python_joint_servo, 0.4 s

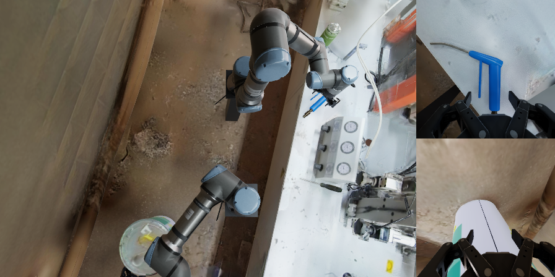R joints 143 -187 -30 -86 72 1, -585 -717 -392, 6 60 -80, -85 45 27, 88. L joints -84 -92 -133 -46 90 -36, 402 216 43, -1 0 -100, 67 -74 -1, 87. Camera -165 -284 1435, 0 20 -98, 100 2 0
right.servo_j([2.489, -3.260, -0.529, -1.497, 1.253, 0.013])
right.gripper.move(0.088)
left.servo_j([-1.464, -1.600, -2.321, -0.796, 1.571, -0.632])
left.gripper.move(0.087)

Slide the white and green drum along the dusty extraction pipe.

right.servo_j([2.489, -3.345, -0.433, -1.630, 1.257, 0.060])
left.servo_j([-1.239, -1.278, -2.383, -1.054, 1.572, -0.428])
left.gripper.move(0.088)
